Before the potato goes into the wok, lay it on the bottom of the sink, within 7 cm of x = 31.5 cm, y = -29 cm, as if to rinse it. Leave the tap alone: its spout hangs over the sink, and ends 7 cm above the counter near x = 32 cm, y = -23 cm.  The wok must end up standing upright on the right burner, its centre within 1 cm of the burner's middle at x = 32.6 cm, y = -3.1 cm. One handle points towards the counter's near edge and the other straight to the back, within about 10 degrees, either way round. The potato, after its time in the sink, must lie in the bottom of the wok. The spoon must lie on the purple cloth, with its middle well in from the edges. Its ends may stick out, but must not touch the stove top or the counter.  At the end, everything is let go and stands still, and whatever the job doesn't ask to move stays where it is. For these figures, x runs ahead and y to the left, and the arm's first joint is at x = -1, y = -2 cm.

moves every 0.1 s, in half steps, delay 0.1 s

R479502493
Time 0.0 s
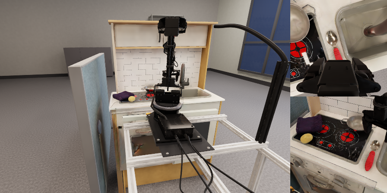C519 R536550464507599515401506509056

R462508484
R441512476496492499500
R429510474494484501500
R431508477494482499500
R431510475494482499500
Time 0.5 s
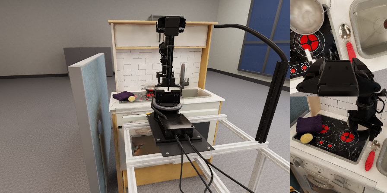C519 R525552460504599513400504506056

R428510472494482501500
R428510472492482499500
R428512472492482499500
R426512472492482501500
R430512470492482499500
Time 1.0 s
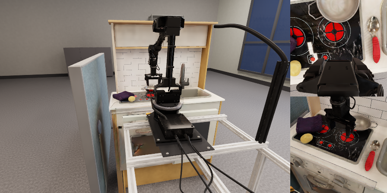C519 R508554455501599510400502493056

R430512470492482499500
R429514466492482499500
R429516466490482498500
R432518469490482498500
R444522473490484496500
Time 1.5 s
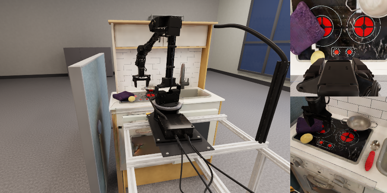C519 R491554448499600508402500480056

R453520478492488497500
R460516481494490499500
R470512487496492499500
R479516493
R488520496
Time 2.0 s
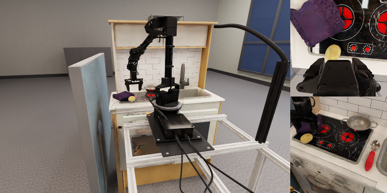C519 R482558443499600502404500472056

R492522497
R494522497
R495522495
R495520495
R496518497
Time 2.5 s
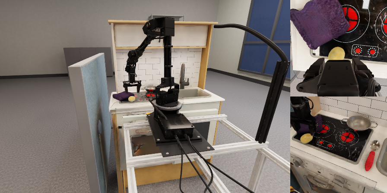C519 R480561443499600503404499472056

R498512498
R500508498
R501508496
R500506498
R500506498
R500504498
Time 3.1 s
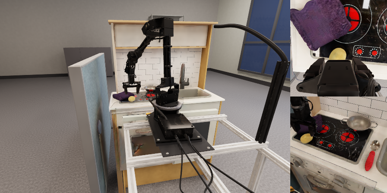C519 R479562443499600502404499472056

hold
hold
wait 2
R500514500
R500526498
R503528496
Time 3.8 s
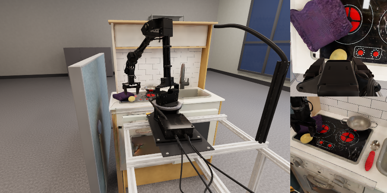C519 R479564443499600503404499472056

R503518494
R503514496
R500516498
R501518496
R501518496
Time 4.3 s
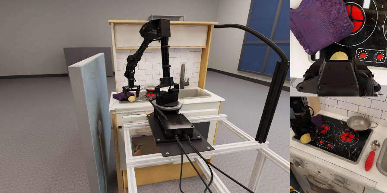C519 R478568443499600502404499472056

R503518496
R503514496
R503508496
hold
hold
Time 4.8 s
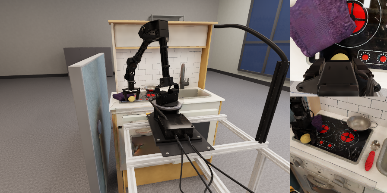C519 R478571443499600502404499472056

hold
hold
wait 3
R500500500498500500494
R500498500498500500494
R500500500500500498487
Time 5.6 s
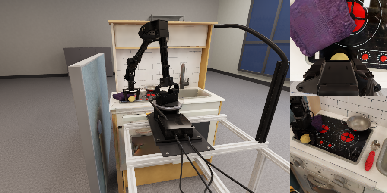C519 R479571443499600502404500472052

R500500502500500500487
R500498502500500500487
R500498500500500500487
R500500500500500500487
R500500502500500500487
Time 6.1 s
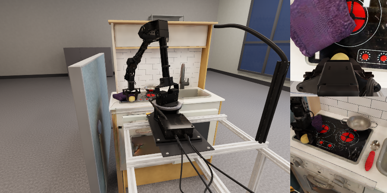C519 R479572443499600501404500473037

R500500500500498500487
R500500500500500500494
R500500500500500500494
R500478500500500500494
R500456498500500500504
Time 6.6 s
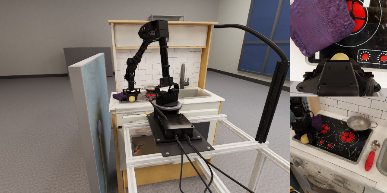C519 R479572442500600501404500473036

R498442502
R495432507
R495454507
R495478505
R496492501
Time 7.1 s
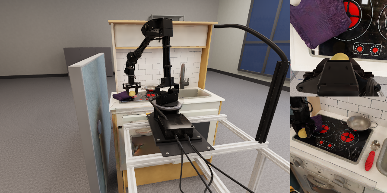C519 R480563442501600499404501473036

R496492501
R496492501
R498494502
hold
hold
hold
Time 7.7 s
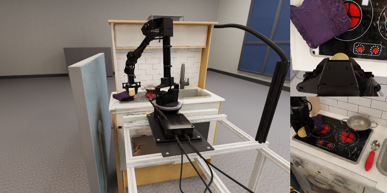C519 R479562442501600500404500472036

hold
R510482504
R521462506
R545470511502502500500
R566486517502506500500
R580496517500510500500
R583502513498512500500
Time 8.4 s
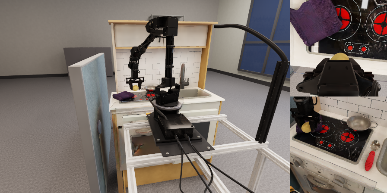C519 R486556444499600502404500470036

R585504512498512500500
R585506512498512500500
R558504507498510500500
R558504505498510500500
R569506509500508500500
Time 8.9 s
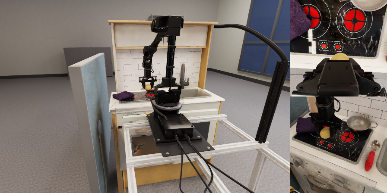C519 R502556448500600501403501474036

R584508510500512500500
R556506505498510500500
R556506503498510500500
R568506507498506500500
R581506511498512500500
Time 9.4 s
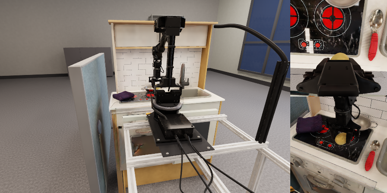C519 R517556449501600501403501476036

R556508505498512502500
R556506507500510502500
R567508511500508502500
R581508511498512500500
R556510505498510502500
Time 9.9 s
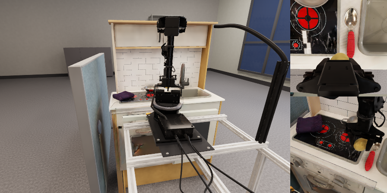C519 R532555452501600503402502480036

R554512505498508502500
R565512509498508502500
R580514509498510502500
R554512503498510502500
R555516501496510501500
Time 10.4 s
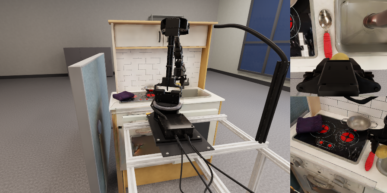C519 R546556456503600504401503483036

R566516507498508502500
R578520509497510504500
R553518500495510503500
R550522506495510503500
R558524520498506502500
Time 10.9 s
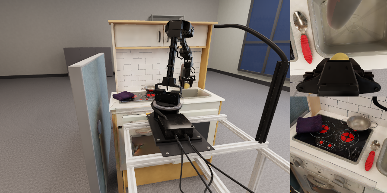C519 R559558459503600503401503487036

R569530523498508502500
R545526509497506504500
R535528520497506504500
R538530541498508502500
R542538551497508504500
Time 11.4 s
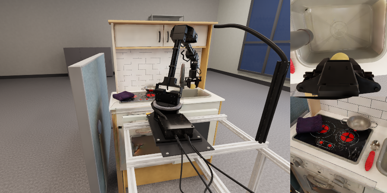C519 R570561466503600504401504490036

R528534527495504503500
R522540526495506503500
R526542541497508504500
R530552552498508502500
R519568535497506504500
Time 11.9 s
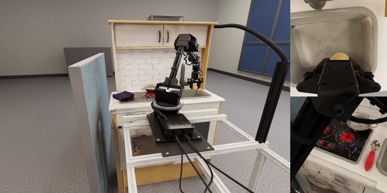C519 R578566478503600504400504493037

R507572519497506504500
R504566511497506504500
R504552511
R503540509
R501536504
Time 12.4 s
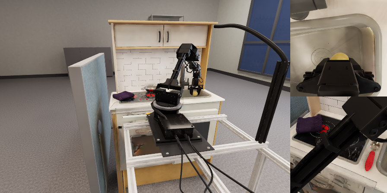C519 R580578483502600501400502496037

R500532502
R500530500
R500526500
R498526502
R498526502
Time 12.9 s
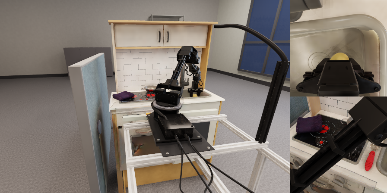C519 R581583483502600501400502496037

R498526502
R498522500
R498514502
R498510502
R498510502
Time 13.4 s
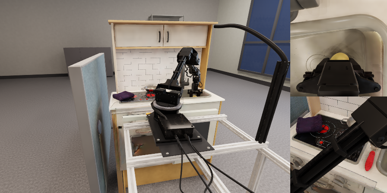C519 R581585483502600501400502497037

R498510500
R498510500
R498508500
R500504500
R498504500
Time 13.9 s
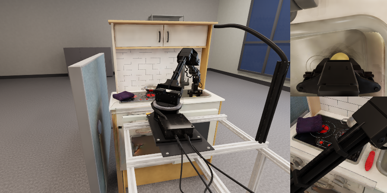C519 R580586484501600501400501497037

hold
hold
R500498500500502500514
R500496498500502500514
R501478496500500500509
R501458494
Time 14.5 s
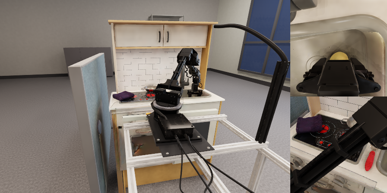C519 R580587484501600501400501498049

R499426484500496500500
R496400473500492500500
R489412458502492498500
R481438442502492498500
R478456436500494500500
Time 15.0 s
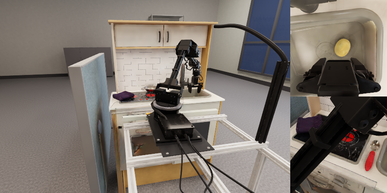C519 R577573478500600500400500493049

R473458439500494498500
R469462440502494498500
R469464440502494498500
R457468452500494498500
R445470463502494498500
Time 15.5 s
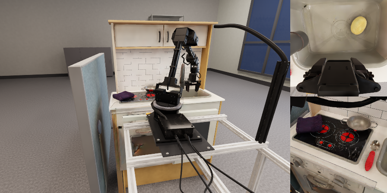C519 R569566464500600499401500487049

R442474470502494498500
R432476485500492498500
R422480495500490498500
R421482497500488498500
R425488498500488498500
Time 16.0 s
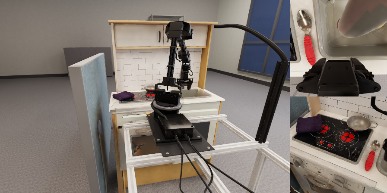C519 R553561459500600500401500483049

R438492498502490498500
R448494498500492498500
R458494495500494498500
R466496497500494500500
R480498497
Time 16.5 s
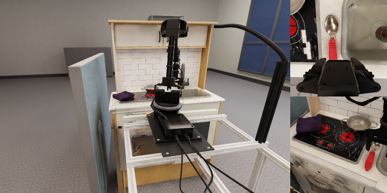C519 R540560459500600500402500479049

R488504496
R493510495
R493512495
R495514495
R493514493
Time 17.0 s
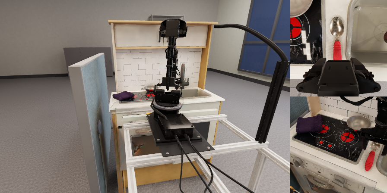C519 R538561459500600502403500478049

R493514493
R495510493
R497506493
R499504496
R499502494
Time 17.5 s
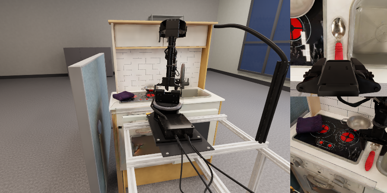C519 R537562459500600503403501478049

R499504494
R501504496
R501504496
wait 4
R502516498500498498494
R503528496500496498494
R505530495
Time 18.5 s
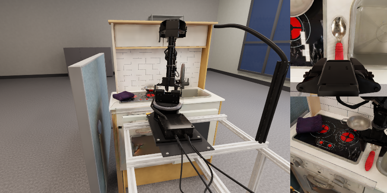C519 R537565459501600503403501477046

R505518497
R505514497
R506514499
R504516499
R506516499
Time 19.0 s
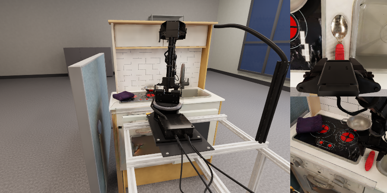C519 R536569459501600503403501477044

R507516497
R507516497
R506510499
R504504499
R504500499
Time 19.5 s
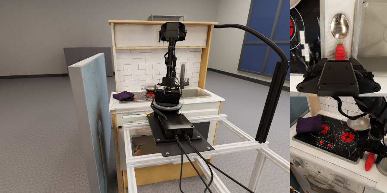C519 R536573458501600502403501477044

R504500501
R504500501
R506500499
R504498501
hold
R502500500500498500491
R502500500500500500491
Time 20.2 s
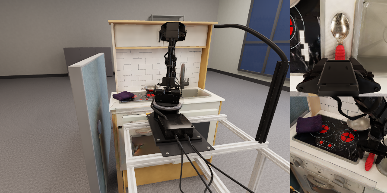C519 R536573458501600502403501476042

R502500498500500500482
R502498500500500500482
R502500500500500500482
R500500500500500500485
R500500500500500500491
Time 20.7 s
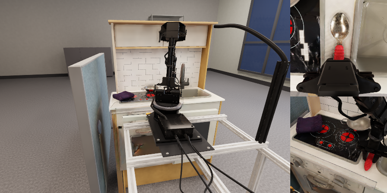C519 R537573458501600502403501476022

R500500500500500500491
R500476500500500500491
R500456500
R502442502
R501434506
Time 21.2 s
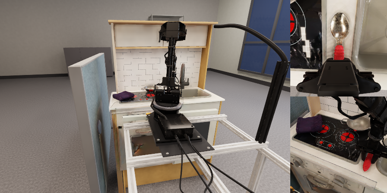C519 R536571456500600498403499476022

R501454508
R499480506
R499492504
R499492504
R499492504
R500492502
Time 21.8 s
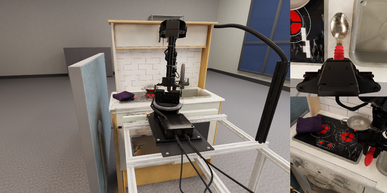C519 R536565457500600499403500476022

R499496504
hold
hold
R492478501
R484454499
R458460499502504500490
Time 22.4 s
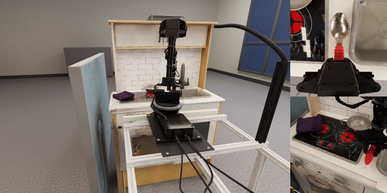C519 R536562457500600499403500476022

R433480501
R417492497500502500490
R444496497
R444500495
R433506491498502500490
